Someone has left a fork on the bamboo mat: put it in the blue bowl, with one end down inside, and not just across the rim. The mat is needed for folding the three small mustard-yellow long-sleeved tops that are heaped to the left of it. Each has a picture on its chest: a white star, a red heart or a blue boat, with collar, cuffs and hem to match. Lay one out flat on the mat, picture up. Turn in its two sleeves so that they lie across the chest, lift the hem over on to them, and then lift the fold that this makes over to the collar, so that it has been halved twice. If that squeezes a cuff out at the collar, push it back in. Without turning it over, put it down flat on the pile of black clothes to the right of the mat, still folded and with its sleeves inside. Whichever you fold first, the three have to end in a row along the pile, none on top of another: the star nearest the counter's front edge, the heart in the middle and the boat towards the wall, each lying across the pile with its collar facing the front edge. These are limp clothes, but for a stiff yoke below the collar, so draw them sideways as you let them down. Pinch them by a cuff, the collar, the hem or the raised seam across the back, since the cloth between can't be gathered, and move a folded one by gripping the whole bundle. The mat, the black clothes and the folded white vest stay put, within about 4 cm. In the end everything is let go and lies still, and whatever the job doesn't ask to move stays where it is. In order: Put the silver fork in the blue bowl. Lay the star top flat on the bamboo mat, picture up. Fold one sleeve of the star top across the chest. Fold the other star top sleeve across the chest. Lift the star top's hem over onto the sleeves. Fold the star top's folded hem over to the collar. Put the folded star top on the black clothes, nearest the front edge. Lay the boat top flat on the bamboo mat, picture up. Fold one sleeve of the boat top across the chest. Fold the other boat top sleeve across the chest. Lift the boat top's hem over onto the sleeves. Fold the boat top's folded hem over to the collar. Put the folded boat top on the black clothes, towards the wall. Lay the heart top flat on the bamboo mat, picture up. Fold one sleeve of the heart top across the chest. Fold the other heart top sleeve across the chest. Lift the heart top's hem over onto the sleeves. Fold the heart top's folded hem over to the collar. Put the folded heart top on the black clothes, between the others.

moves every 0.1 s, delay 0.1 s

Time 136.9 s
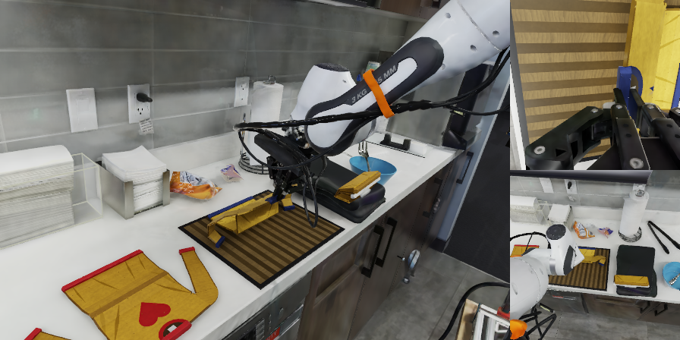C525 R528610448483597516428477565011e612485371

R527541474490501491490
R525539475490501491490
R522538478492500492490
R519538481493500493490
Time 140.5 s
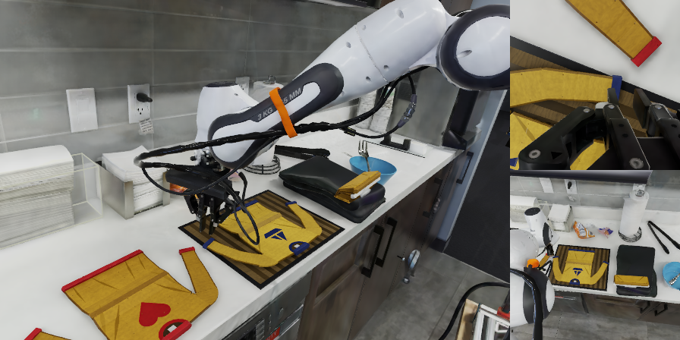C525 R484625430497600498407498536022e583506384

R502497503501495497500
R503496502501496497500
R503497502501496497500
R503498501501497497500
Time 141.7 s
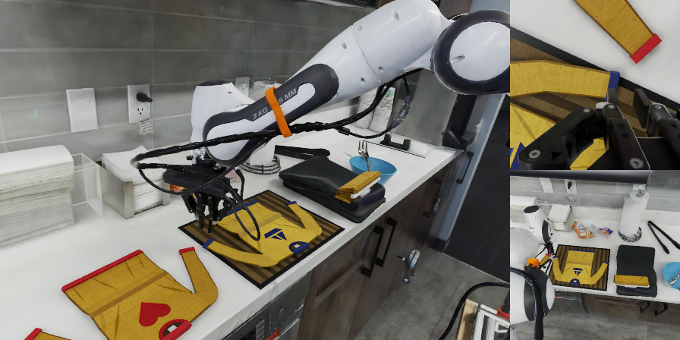C525 R484624431500600499405501532022e582508384

hold
R502507500500505500500
R503514502500509500500
R504520502500512500500
R502523501500513501500
R500522500500510502500
R498520499500507502500
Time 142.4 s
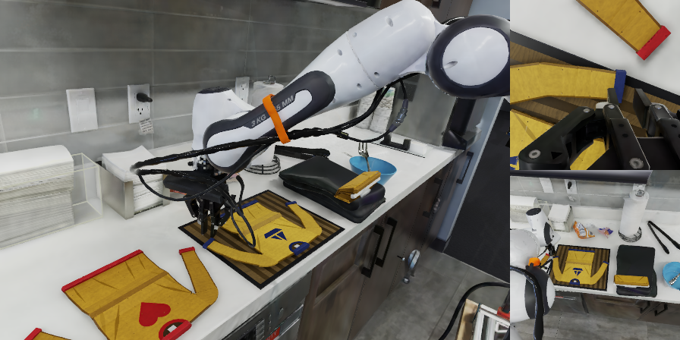C525 R486629432502600499408502539022e580509385

R498517498500505503500
R497516498500504503500
R497511498501504503500
R498507498501504502500
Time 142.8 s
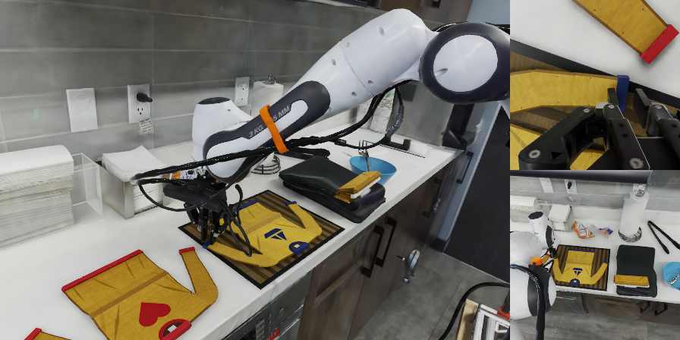C525 R486634432502600499409502541022e579511386

R498504498501504502500
R498504498500503502500
R498504498500503502500
R498504498500503502500
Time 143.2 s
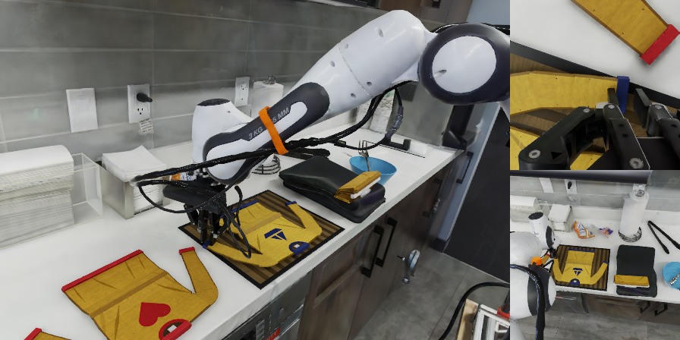C525 R485635432502600499409502541022e579512386

R498504498500503502478
R499504498500502502478
R500504497500501502481
R501505497500501501490
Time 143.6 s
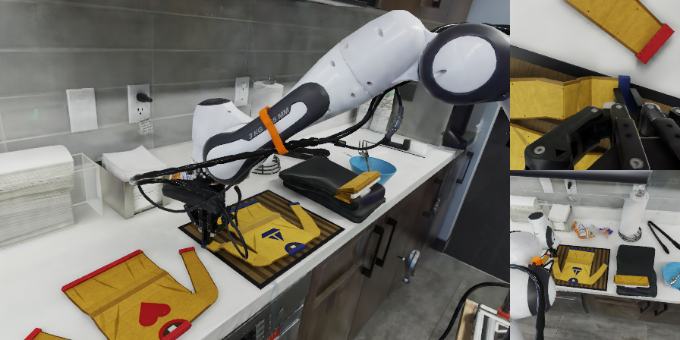C525 R485634432501600500410501543011e579511386

R502505497499501500490
R502505496499500500490
R502505496
R502505496
R502505496
R502505496
R502505496
R502505496
R502505496
R502505496
R502505496
R502505496
R502505496
R502505496
R502505496
R502505496
R503505496
R503505496
R503505496
R507496494499497500490
R510488491499494500490
R519472486499488500490
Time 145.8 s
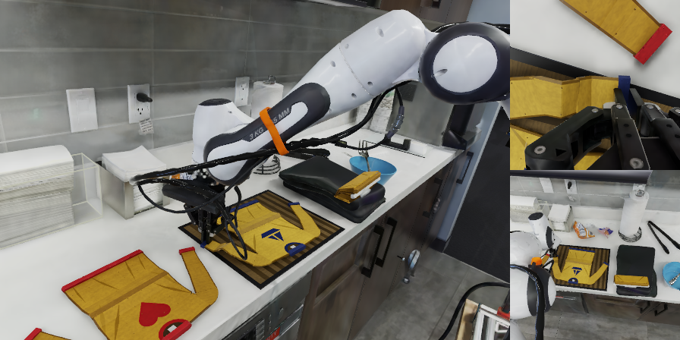C525 R484634432500600500410500543011e579511386

R527455482499483499490
R538442480499477500490
R547433480499473500490
R559435478499468499490
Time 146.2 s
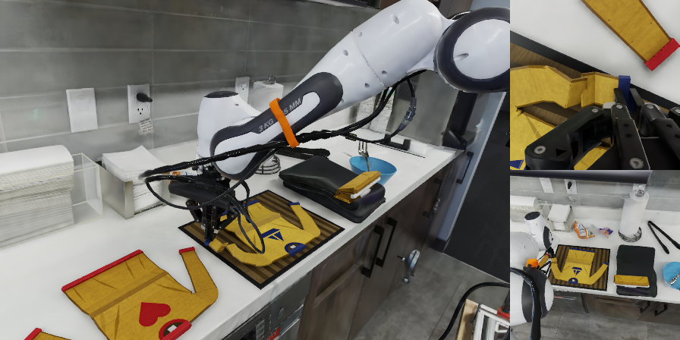C525 R488627428499600500404499530010e584505383

R567440477499464498490
R572448478499461498490
R574455480499460498490
R574467491499459498490
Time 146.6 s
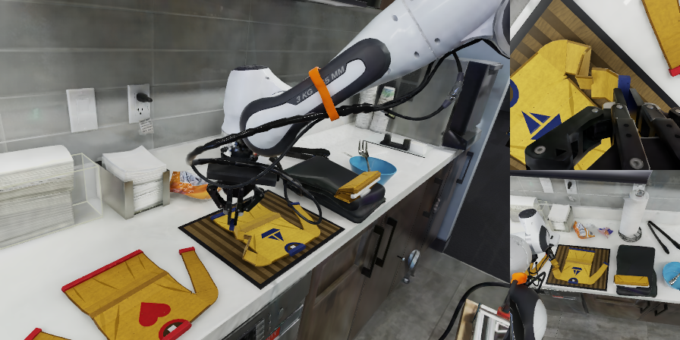C525 R501613424499600501400499496010e598493376

R573477502499459498490
R570490515499458498490
R566499525499458499490
R559510532499463500490
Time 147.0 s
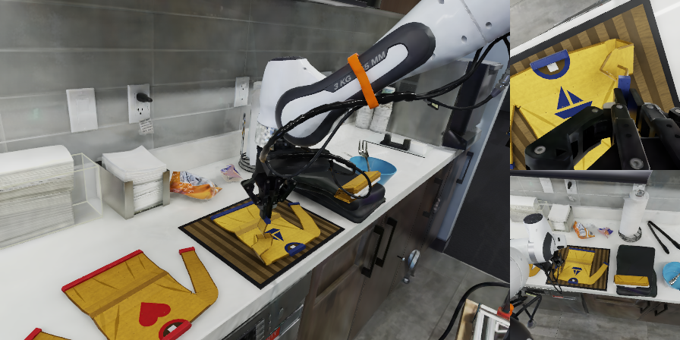C525 R520609427501600500410501457010e609486370

R552518535499468501490
R543527535499475501490
R535534534499479501490
R525538530499485501490
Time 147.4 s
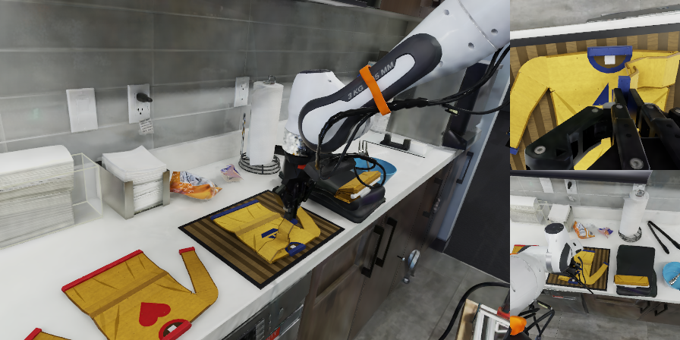C525 R535616438501600501426501433010e612486372

R518539526498489501490
R512535520499492500490
R509530516499494500491
R504517511499495500491
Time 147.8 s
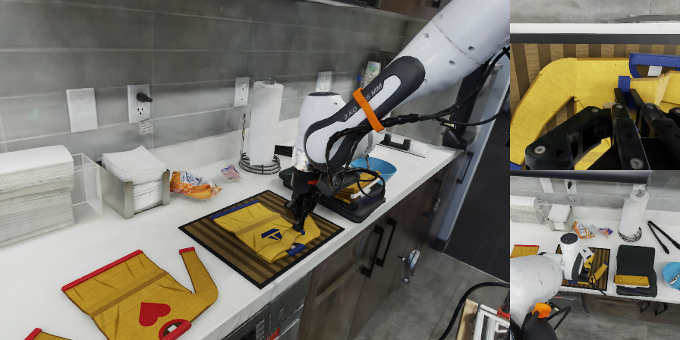C525 R542628444501600500431500427010e609489379

R501506509500496500491
R499497508500496500518
R499495508500497500518
R500495507500497500517
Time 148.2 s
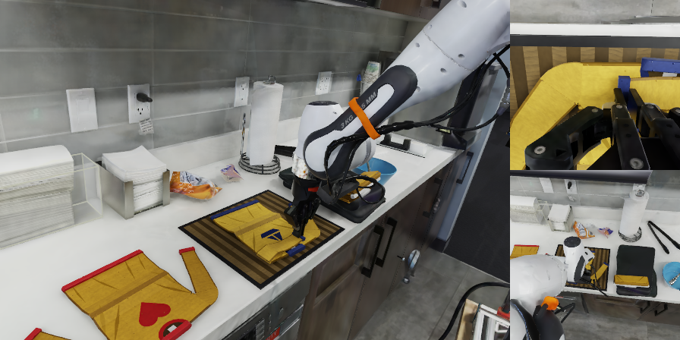C525 R543632445501600499432500427015e607491382

R500495507500497500508
R500496506
R500497504
R500498501
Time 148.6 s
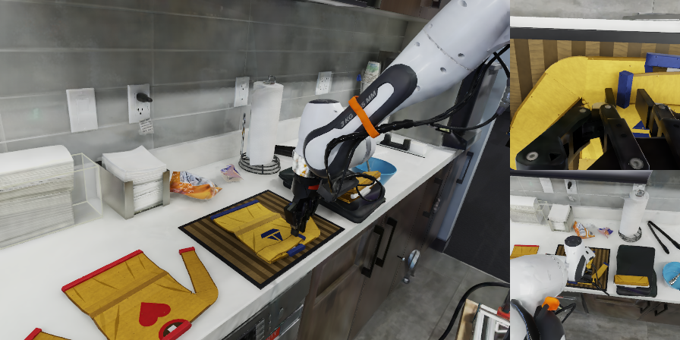C525 R542631447500600500433500425027e607491382

hold
R500500497
R500500498
hold
